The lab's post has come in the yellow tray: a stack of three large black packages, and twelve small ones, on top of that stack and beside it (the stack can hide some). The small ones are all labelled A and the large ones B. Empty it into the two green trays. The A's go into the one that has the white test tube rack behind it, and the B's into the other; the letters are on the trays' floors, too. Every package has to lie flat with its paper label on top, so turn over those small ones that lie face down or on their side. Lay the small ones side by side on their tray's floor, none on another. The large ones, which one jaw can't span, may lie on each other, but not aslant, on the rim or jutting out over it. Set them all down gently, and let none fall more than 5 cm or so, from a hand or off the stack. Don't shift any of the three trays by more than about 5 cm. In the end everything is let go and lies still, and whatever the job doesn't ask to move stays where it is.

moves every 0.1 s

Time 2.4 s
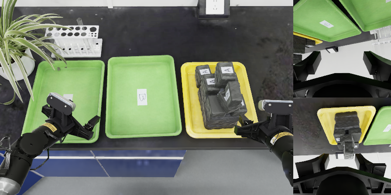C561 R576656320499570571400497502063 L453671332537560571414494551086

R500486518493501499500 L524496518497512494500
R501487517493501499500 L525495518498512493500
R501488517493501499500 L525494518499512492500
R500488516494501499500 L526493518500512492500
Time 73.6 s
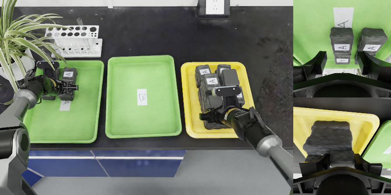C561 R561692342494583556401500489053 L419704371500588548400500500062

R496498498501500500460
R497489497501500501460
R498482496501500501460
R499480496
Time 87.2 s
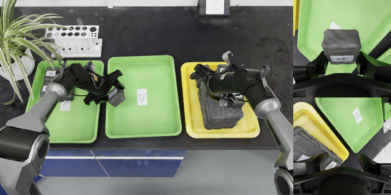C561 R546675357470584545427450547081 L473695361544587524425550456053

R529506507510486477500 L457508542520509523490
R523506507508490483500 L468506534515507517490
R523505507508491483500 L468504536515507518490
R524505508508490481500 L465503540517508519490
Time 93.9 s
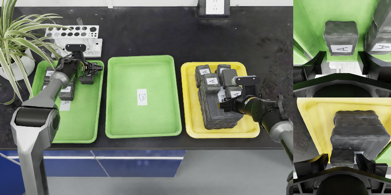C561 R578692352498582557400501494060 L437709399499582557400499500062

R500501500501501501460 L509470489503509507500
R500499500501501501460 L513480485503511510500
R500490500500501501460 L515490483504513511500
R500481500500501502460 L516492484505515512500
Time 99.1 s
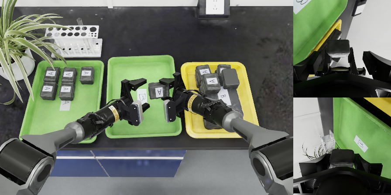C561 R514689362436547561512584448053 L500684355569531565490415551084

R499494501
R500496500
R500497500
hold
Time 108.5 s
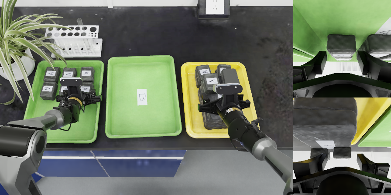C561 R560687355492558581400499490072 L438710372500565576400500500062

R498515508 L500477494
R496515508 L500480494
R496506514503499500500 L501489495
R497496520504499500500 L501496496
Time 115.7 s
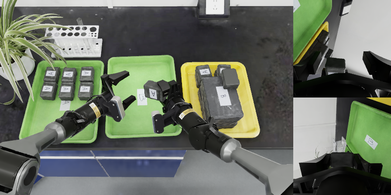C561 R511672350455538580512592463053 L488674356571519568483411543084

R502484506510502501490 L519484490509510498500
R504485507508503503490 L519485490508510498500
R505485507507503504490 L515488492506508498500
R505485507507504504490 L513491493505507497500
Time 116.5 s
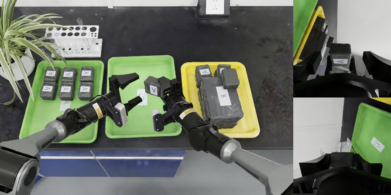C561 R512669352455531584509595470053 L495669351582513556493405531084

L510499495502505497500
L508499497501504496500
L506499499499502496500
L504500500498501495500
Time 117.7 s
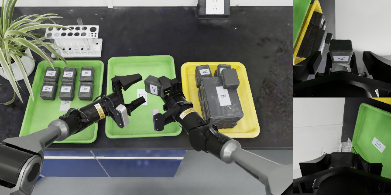C561 R512668352455530584509595471053 L497668350584509553492405529084

hold
hold
L507501501
L513501503
L515501505
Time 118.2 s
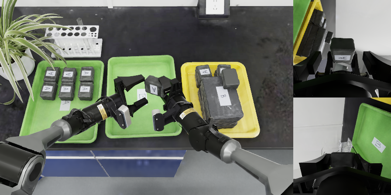C561 R512668352455530584509595471053 L500669350585509553491405531084

L512500508
L510499509
L508499509502499502500
L507498509502499502500
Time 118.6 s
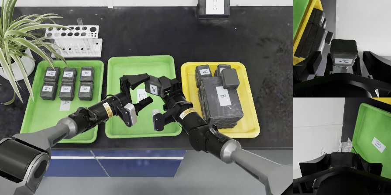C561 R512668352455530584509595471053 L503670352585509553491405531084

L506498508
L506498508
L506497507
L504497506502499501460
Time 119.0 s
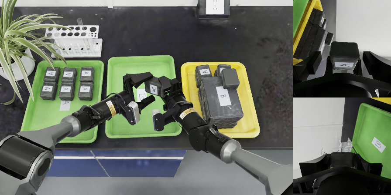C561 R512668352455530584509595471053 L506670353584509553491405531078

L502496504502499501460
L501496503503500501460
R500497500 L500497502502500502460
R500497500 L500497502502500502460
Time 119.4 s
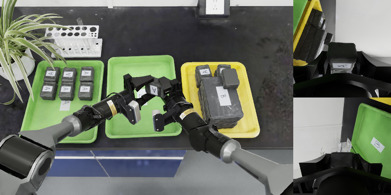C561 R512669352456531584509595470053 L506670354584509553490405531053

R500498500 L500497502502500502460
R500498500 L500497502
L500498501
hold
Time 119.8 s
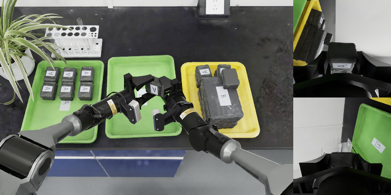C561 R512669352456530584509595471053 L506670354584509553491405531053

hold
hold
R499499499499499499520
R499500499499499499520
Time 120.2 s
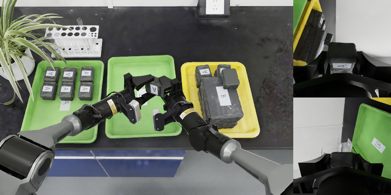C561 R512668352456530584509595470062 L506670354584510554493405530053

R499500499500499499516
L501496499
R505499492 L493495496
R509496485 L485496493499499497490
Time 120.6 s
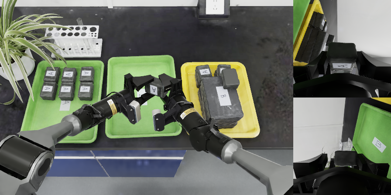C561 R513667351455530584509595471071 L505670354584511554494404529053

R512496482497501501500 L474501499496494498490
R515499483494502503500 L465509509493488500490
R512502488494502503500 L470510511493489500490
R511507498491503505500 L467513515491486500490
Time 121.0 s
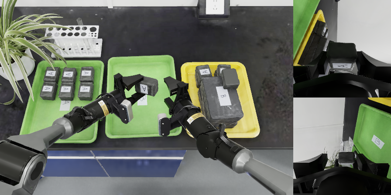C561 R516663346455530584505595469071 L497671356578514561493405532053

R511509507488505508500 L464515517490484499490
R511510510488506509500 L466515516490485499490
R511507514488507510500 L463516516489484499490
R511508516487507510500 L461517515489483499490
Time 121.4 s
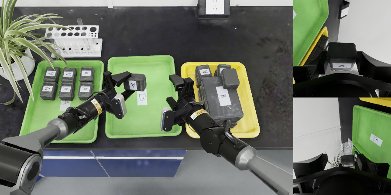C561 R519664349457534583493591459071 L486675361567521571488408538053

R510509515487506509500 L465516512490485499490
R511513516486507509500 L463517511490485499490
R513515517485508509500 L461518510489484499490
R512514516487507508500 L465516508490486499490
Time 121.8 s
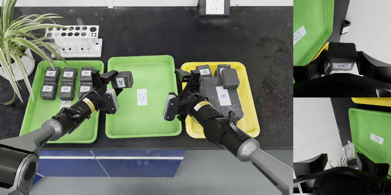C561 R522664353459539582481584450071 L474680365554529579482412544053

R513514516486508509510 L463517507490485498490
R515514517485509511510 L461518506489484498490
R514514515487508509505 L465516504491486498490
R516514514486509510500 L463517502490485498490
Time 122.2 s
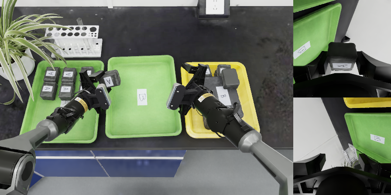C561 R526665358461544581469576443080 L463684368541536584474417549053

R518515515485510510500 L461518501489484498490
R517514513486509509500 L466516500490486498490
R518514513486510510500 L464517499490486497490
R520515513485511510500 L462518497490485497490
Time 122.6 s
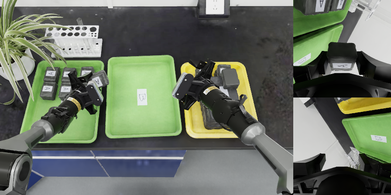C561 R531666362464550579455565439080 L451688369527544585464422552053

R518514511487510508500 L467516496491487497490
R521514511487511508500 L465516495490486497490
R523514512486512509500 L463517493489484496490
R520513510488511508500 L469515494491487497490
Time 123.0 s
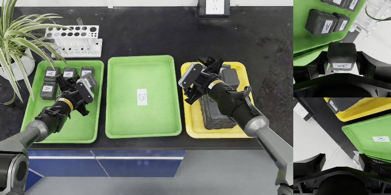C561 R538667366469556577443554438080 L440692368515552584453429552053

R523513510487512509500 L467516492490486496490
R526514510486514510500 L464516491489485496490
R521513508488511508500 L471513492492488497490
R524513507488512508500 L470512491491486495490
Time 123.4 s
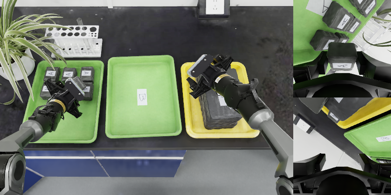C561 R544668369473560575432543441080 L431696365505559580443436551053

R527514508487514509500 L467512490491485494490
R534514508485517511500 L462514487489482493490
R536514508485519511500 L461515485488481492490
R537514506485519511500 L464514484488481490490
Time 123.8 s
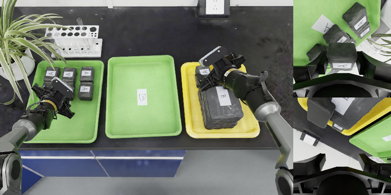C561 R554670372480567571418528451080 L418699361493568573427447543053

R537514504485520511500 L466513483488481490490
R538514502486520511500 L469512483488482489490
R539514501486520510500 L471511482488482488490
R539513500487520510500 L476510482489483486490
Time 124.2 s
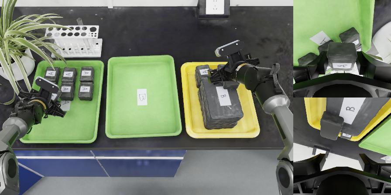C561 R566671374488573567406514468080 L408701357488577563412462529053

R539513498487521510500 L479509482489484486490
R538513496487521510500 L483508483490485485490
R538513494487521509500 L485507484490485484490
R526512494490514506500 L488507485490485482490
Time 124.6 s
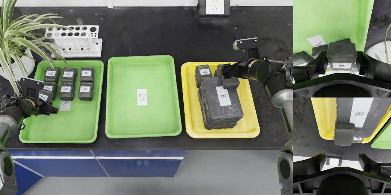C561 R578672374495579561401503489080 L402700354490583555403479514053

R514511494493508504500 L490507486491485480490
R505509495495503502500 L494516486491488482490
R503508496495502502500 L497525487492491485490
R503509496495501501500 L501533488492496490490
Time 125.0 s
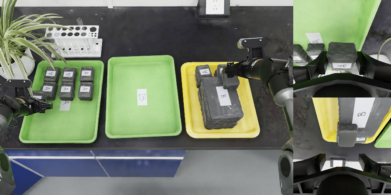C561 R580673374496580560400501492080 L399702352496586552400496499053

R503509495496501501500 L504535489493500494490
R502507496497501501500 L505535489493502497490
R501505497 L505528489494502498490
R500505497 L505525491494502498490
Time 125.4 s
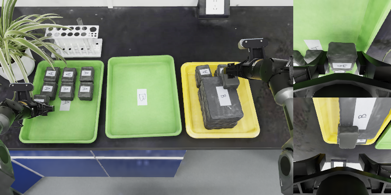C561 R580674373496581558400501493080 L399708352497586551400498498053

R500504498 L506523492494502498490
R500503498 L506523493494503498490
R500502499 L507522493494503498490
L508521493495503497490
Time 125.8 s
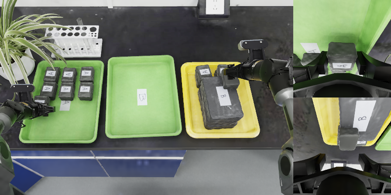C561 R581675373496582557400500493080 L398711353497586550400498497053

L508518495495504498490
L508517496496504498490
L508516496495504498490
L508513495496504498490
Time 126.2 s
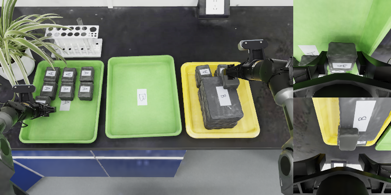C561 R581675373496582557400500493080 L398713354497586550400498497053

L509511494495503498490
L508509494496503498490
L508510493495503498490
L508510493495504498490
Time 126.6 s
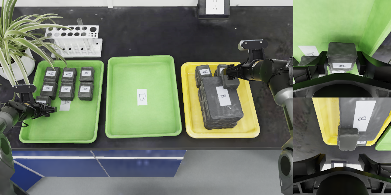C561 R581675373496582557400500493080 L399714354497587550400498497053

L508509493496503498490
L507506495497503498490
L504504496498502499490
L503503496
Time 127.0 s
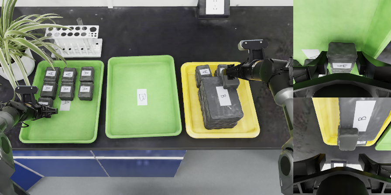C561 R581675373496582557400500493080 L400715353499588548400499500053

L502502497
L501502498
hold
hold
hold
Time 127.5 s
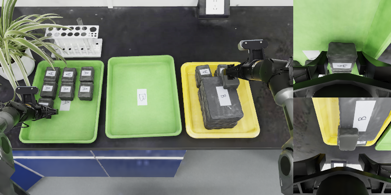C561 R581675373496582557400500493080 L400716353500588547400500500053

R490503495 L500500499500500500514
R481506489 L500499500500500500510
R482518491500499500500 L500499500500500500508
R486525496
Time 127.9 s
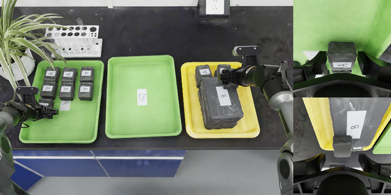C561 R577681369496583555400498494080 L400716352500588547400500500062

R493529500
R497530502
R497527504
R496524504
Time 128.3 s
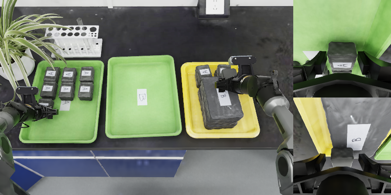C561 R576690369496583556400499495080 L400716352500588547400500500062

R496514504501498499460
R496505503501498499460
R496498504501498499460
R496495504502498499460
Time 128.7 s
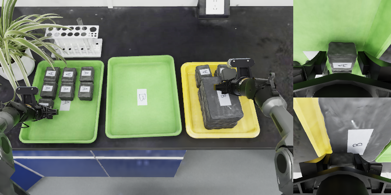C561 R576693369496583556400499495053 L400716352500588547400500500062

R496486503502498499460 L500490500
R496477503502498499460 L500480499
R490469503501500503490 L505472501500498497500
R483462502502502506490 L510467503501496494500
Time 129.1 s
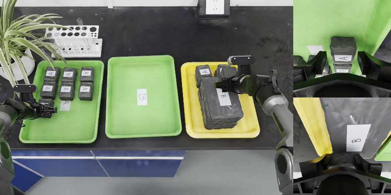C561 R576689369495584555400498495053 L401710352501588547400502499062

R473467501502505512490 L521474507500492488500
R464474500501507517490 L530482510500490483500
R459481500499508521490 L537488511499489479500
R458484499499509522490 L540490512499488478500
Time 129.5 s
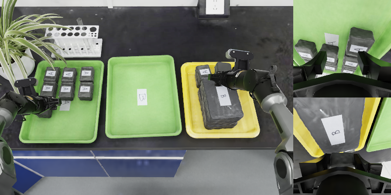C561 R566684369486583555402480505053 L411704354511588546402518489062

R458484498498509522490 L542490513498488477523
R458485498498509522490 L542490512497488476523
R458484497497509522490 L543490511496488476512
R457484497496509522490 L545491510495489475500
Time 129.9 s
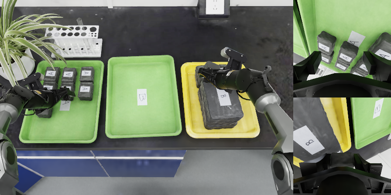C561 R554682368474580554411459518053 L424700357525585546411539476084

R457483496496509522490 L546490509494489475500
R457483494495508522490 L547489508493490475500
R458483493494508522490 L548487507493491475500
R459483493493508522490 L548486506492491474500
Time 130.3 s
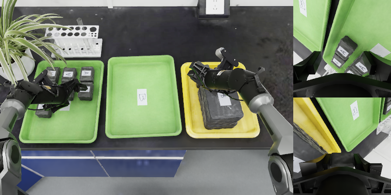C561 R542679367463577552425442532053 L437697360540580544426556464084

R470485495496505516490 L534490504494494481500
R470484494495504515490 L535488503493495481500
R467484493494505517490 L539486502492495479500
R472485494495503514490 L533488502493496482500
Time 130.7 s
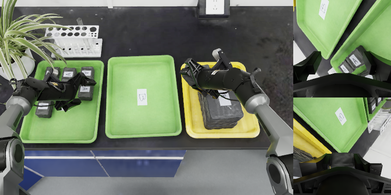C561 R534677365455573551438433542053 L447693361550576542439565455084

R470485492494503515490 L536485501493496480500
R466484490493504517490 L539482501492496479500
R472486492494503514490 L533485500493497482500
R470485491493503515490 L536482499491497480500
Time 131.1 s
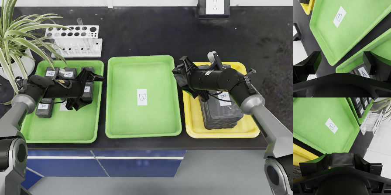C561 R527675364448570549451428550053 L456689361559570540452570448084

R467483489492503516490 L540479498490497478500
R472485491493502514490 L534482498492498481500
R470484489492502515490 L537479497491499479500
R468483487490503517490 L539476496489499477500
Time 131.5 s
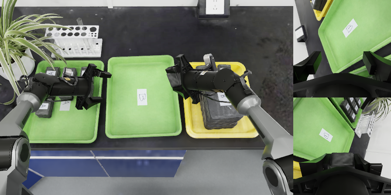C561 R520672362441566547465427559053 L465685361568564537465572440084

R472485489492502514490 L534479496491500480500
R470484488491501515490 L536475495490500479500
R468482486490502517490 L539471494489500477500
R473484488491501514490 L533475494490501480500
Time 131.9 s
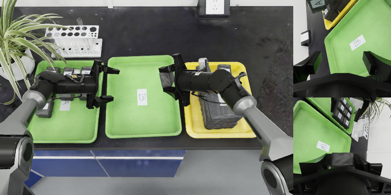C561 R513669359435561545480429567053 L475680360576556534478571433084

R473484487491500514490 L532473493490502480500
R474484487491500513490 L531473493490502480500
R473483486491500514490 L531472492490502480500
R477486487493499511490 L525477493492502483500
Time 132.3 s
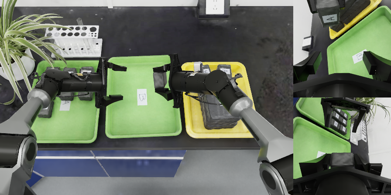C561 R508667358431558544490433573053 L481675359582549530486567427084

R480487488494498509490 L521478493493502485500
R482487489494498509490 L519479494493503485500
R482487489494498509490 L519478494494503485500
R482487489495497508490 L518479493494503486500
